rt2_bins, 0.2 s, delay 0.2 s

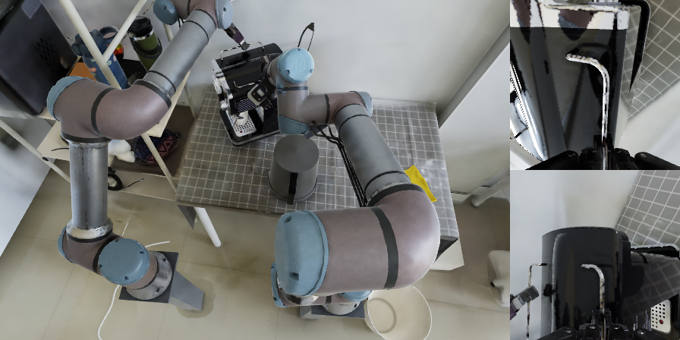R 567 -43 330, 61 29 -74, -67 -31 -67, 6. L 732 34 327, -8 -61 -79, 83 39 -39, 5. Camera -160 -89 1030, 49 6 -87, 7 -100 -3

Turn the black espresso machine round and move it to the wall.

0 132 119 128 128 128 136 255 129 124 128 128 129 136 254
